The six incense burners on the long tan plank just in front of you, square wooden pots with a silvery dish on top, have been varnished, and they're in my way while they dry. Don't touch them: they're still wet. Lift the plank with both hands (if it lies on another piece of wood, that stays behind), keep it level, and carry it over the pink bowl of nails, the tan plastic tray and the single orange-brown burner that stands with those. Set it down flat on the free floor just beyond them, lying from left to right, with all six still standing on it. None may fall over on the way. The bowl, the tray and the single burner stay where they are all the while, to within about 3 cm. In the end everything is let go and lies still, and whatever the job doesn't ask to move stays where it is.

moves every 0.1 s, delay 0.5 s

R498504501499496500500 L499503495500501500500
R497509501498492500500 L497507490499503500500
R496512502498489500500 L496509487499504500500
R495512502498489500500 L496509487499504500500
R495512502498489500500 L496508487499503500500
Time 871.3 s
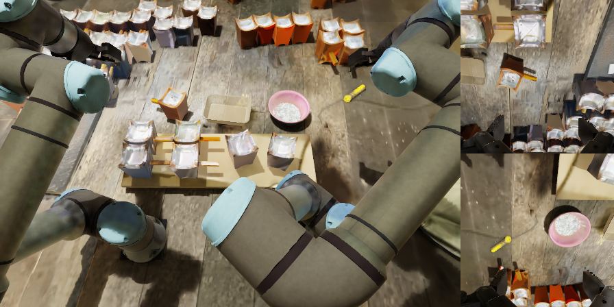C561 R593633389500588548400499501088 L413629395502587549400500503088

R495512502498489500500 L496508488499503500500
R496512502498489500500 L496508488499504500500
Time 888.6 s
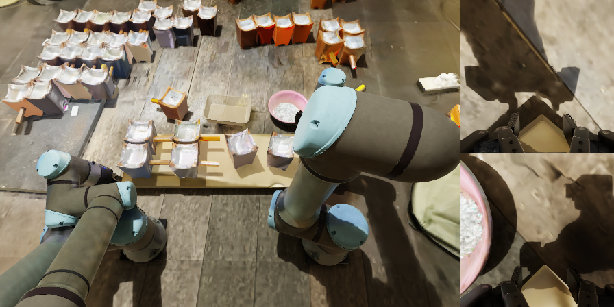C561 R574727392498600498568499427056 L402727346523595522431500573055

R498494499500499501494 L501492502501500499494
R498494499500499501494 L501492503501500499494
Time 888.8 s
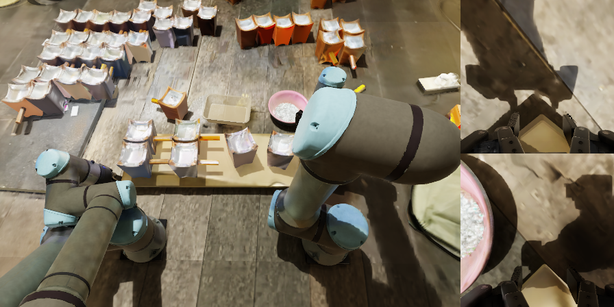C561 R574726392498600498568499427056 L402727346523595522431500573055

R498495500500500501492 L502493502501500499492
R498496500500500501494 L502494502501500499493
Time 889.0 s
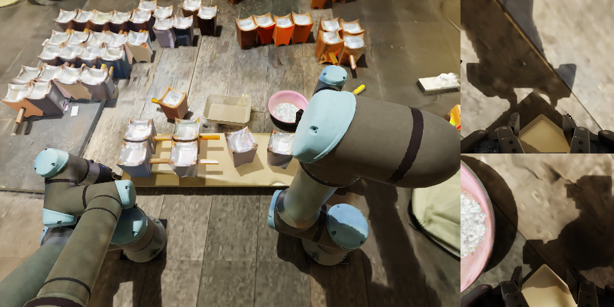C561 R574724392498600498568499427056 L402725346523595522431500573055

R498497500500500501490 L502495502501500499490
R498497499500500501491 L502495503501500499490
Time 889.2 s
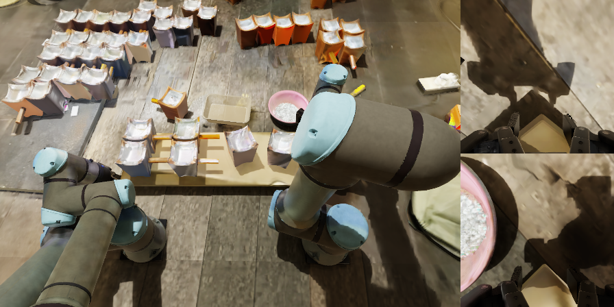C561 R574723392498600497568499427056 L402724346523595522431500573055

R498498500500500501465 L502496503501501499464
R497499500500500501465 L503496502501501499464
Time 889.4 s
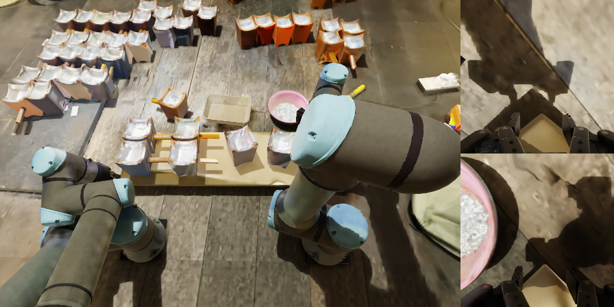C561 R574722392498600498569500427054 L402723346523595522431500572054

R497500500500500501465 L503497502501501499464
R497500499 L503497502
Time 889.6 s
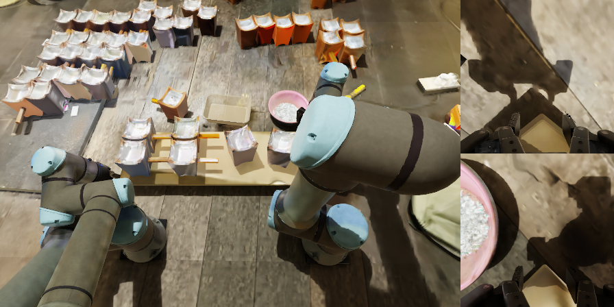C561 R574721392498600498568500427053 L402722346523595522431500572054

R497500499 L502498503
R497500499 L502498502
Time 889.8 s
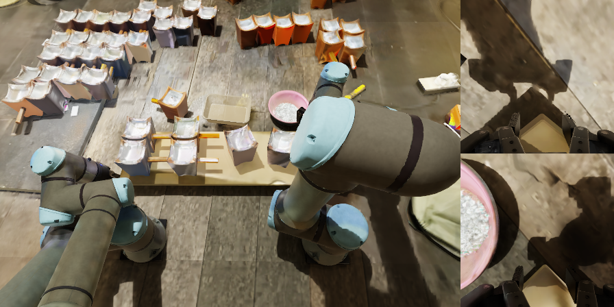C561 R574721392498600498569500427053 L402722346523595522431500572054

R497501499 L502498502
R497500499 L503497502
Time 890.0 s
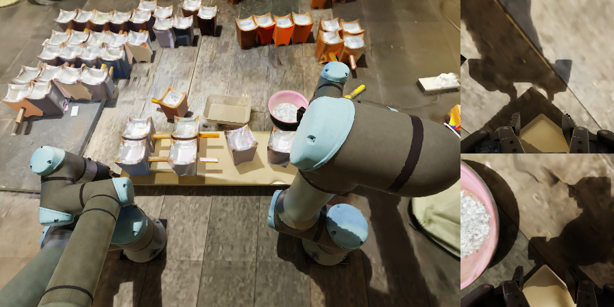C561 R574721393498600498569500427053 L402722346523595522431500573054

R497500499 L503497502
R497500499 L503497502
